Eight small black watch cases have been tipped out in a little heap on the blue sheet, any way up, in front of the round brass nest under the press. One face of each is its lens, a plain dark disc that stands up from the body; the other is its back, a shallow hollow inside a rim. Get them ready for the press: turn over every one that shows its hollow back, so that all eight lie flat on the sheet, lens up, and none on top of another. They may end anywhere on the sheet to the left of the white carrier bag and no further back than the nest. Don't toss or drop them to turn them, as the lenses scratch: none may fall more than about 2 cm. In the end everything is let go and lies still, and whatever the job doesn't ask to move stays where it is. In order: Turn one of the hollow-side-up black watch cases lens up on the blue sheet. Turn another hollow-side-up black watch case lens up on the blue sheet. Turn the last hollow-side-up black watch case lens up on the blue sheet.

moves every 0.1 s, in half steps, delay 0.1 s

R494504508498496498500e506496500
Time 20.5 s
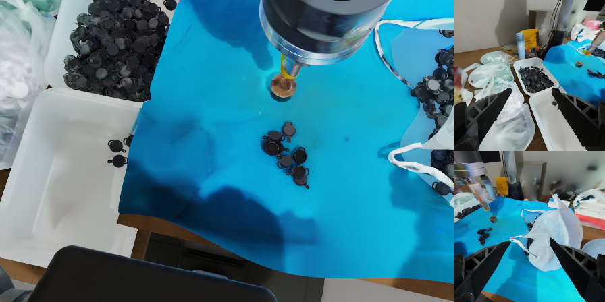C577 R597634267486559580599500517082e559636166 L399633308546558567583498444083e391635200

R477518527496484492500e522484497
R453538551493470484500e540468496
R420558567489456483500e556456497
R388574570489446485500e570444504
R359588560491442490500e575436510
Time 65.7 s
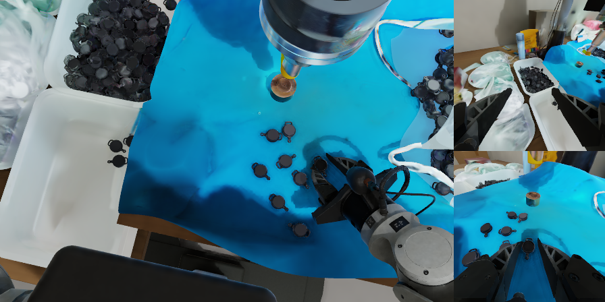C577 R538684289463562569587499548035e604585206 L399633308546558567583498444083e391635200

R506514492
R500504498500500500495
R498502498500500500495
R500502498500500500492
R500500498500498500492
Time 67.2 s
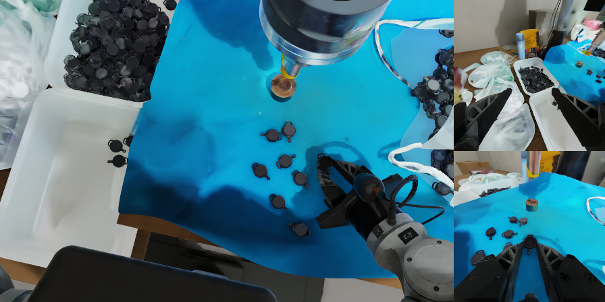C577 R539680288462559571588500547024e603579211 L399633308546558567583498444083e391635200

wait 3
R492500502504484494508
R484500507507470488500
R486504509509464485500
R486504509509464485500
R494504506526456462500
R500502504545446443500
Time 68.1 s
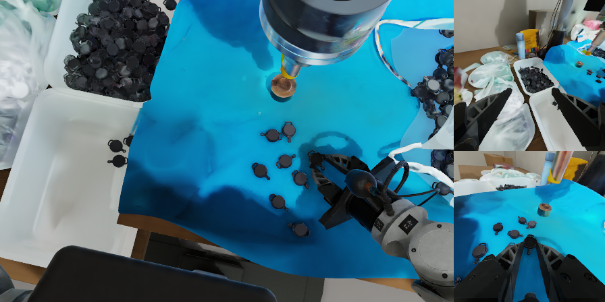C577 R535679289450559564570483570024e603579212 L399633308546558567583498444083e391635200

R502504500547442437500
R504506498547442437500
R502502500549442437500
R502504498549444437500
R500504498549442437500
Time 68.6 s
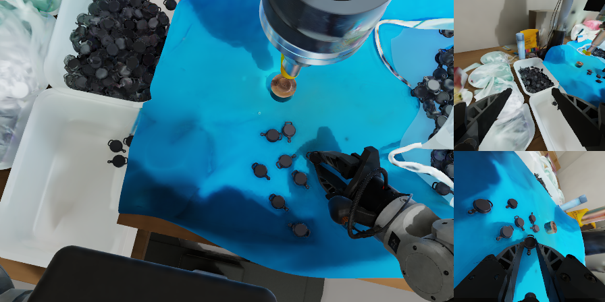C577 R535679290450559564501427568024e602575219 L399633308546558567583498444083e391635200

R498504496547442437500
R500502498549442437500
R498502498549440437500
R498504496547440437500e455468597
R500506496547442437500e444472605
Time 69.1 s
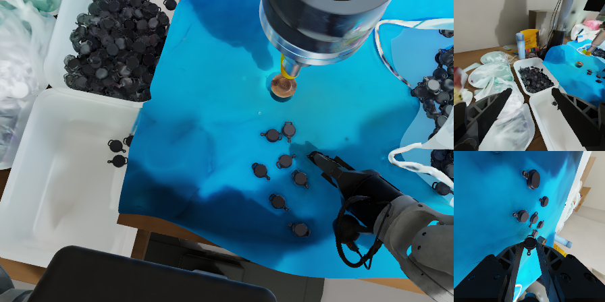C577 R535679290450558564431428512024e596568236 L399633308546558567583498444083e391635200

R500508494547442437500
R500508494546440435500
R500508492546440435500
R497508490547440437500e455506547
R502512496534462460500
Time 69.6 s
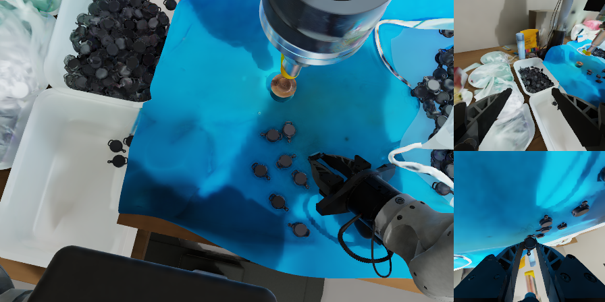C577 R535680289450560563415482450024e579563261 L399633308546558567583498444083e391635200

R502516498521480479500e522524491
R507518490504496496500e548518463
R513508489
R513504489500500498500
R517508485498500496500e534498460
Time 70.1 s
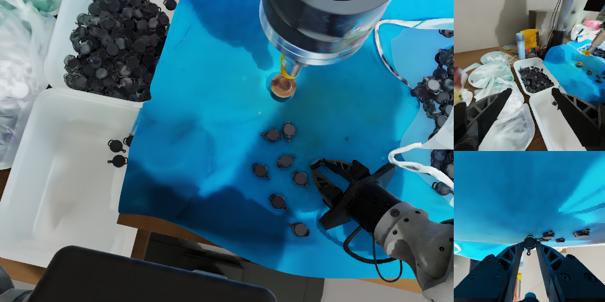C577 R536683287450559563422500438024e582566259 L399633308546558567583498444083e391635200

R517508483494500494500e537492452
R519506483492502494500
R512502493496502496500
R508504492494500494500e515490473
R509508487490500493500e514486471
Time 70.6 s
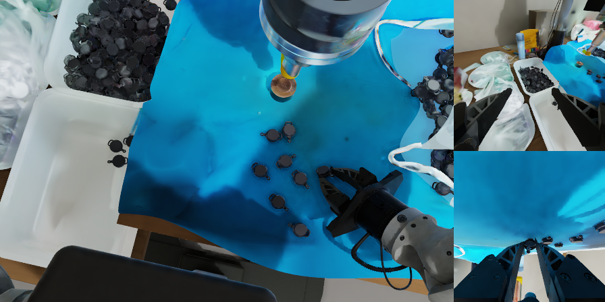C577 R539684283452565560422500438024e586564253 L399633308546558567583498444083e391635200

R506502494494502496500
R504502498498502496500
R504504498498500496500
R502502498498500498514
R502502500498500498511e509500485
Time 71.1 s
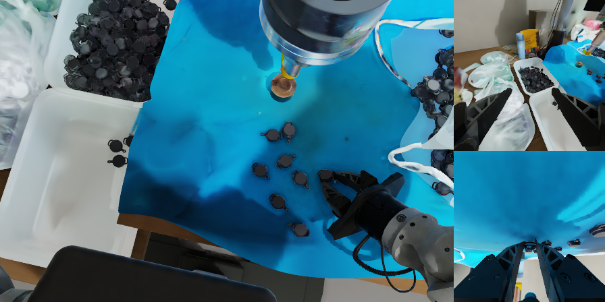C577 R541686282455569557421500438026e588562250 L399633308546558567583498444083e391635200

R500500500500500500506e511500483
R500496504
R500488502
R504482498
R502474498
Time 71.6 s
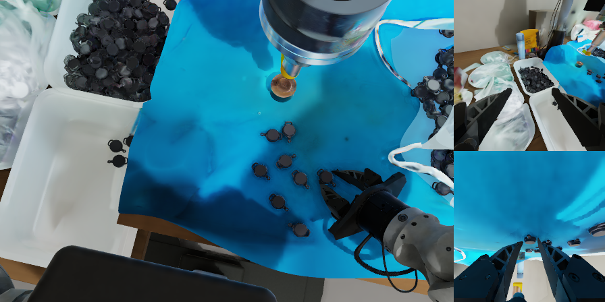C577 R541684282455569557421500438035e588561248 L399633308546558567583498444083e391635200

R502472498
R502470498
R500480498e501480476
R500492500e507492480
hold
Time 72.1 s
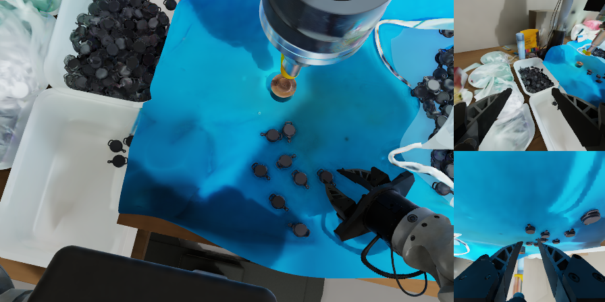C577 R542679281456570557421500438035e586555245 L399633308546558567583498444083e391635200

hold
hold
R510488499e495484490
R538460504498498500500e477450477
R561434511e462424462
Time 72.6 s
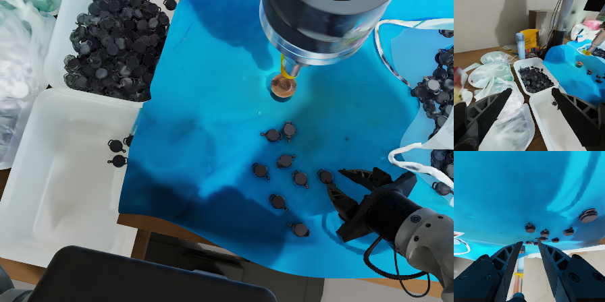C577 R543677280454570555422499438035e586553243 L399633308546558567583498444083e391635200

R561436517504502496500e466436462
R533468510504504498500e485470479
R510492503
hold
hold
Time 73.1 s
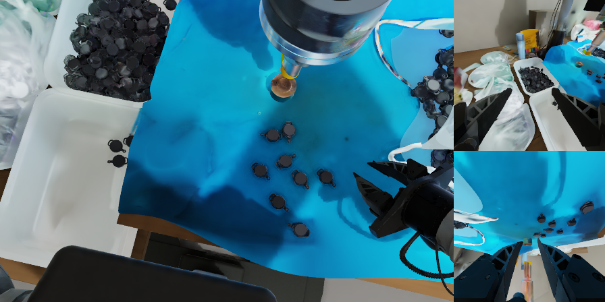C577 R551668282456570556421500438035e580542238 L399633308546558567583498444083e391635200

hold
hold
hold
hold
hold
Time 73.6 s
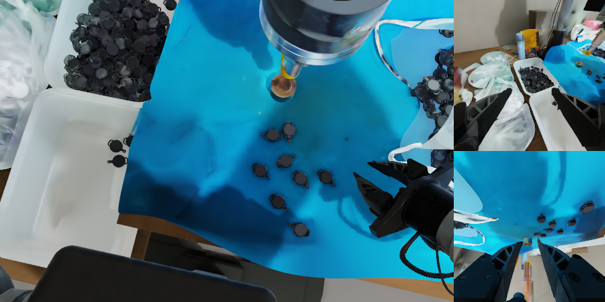C577 R551668282456570556421500438035e580543238 L399633308546558567583498444083e391635200

hold
hold
hold
hold
hold
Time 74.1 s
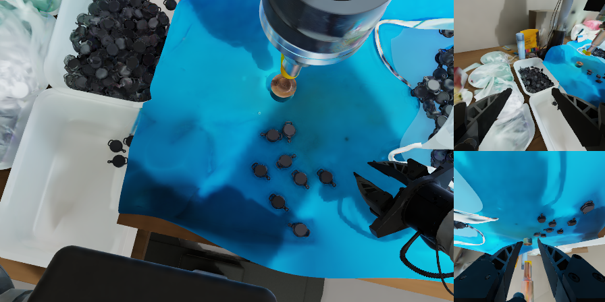C577 R551668282456570556421500438035e580543238 L399633308546558567583498444083e391635200

done
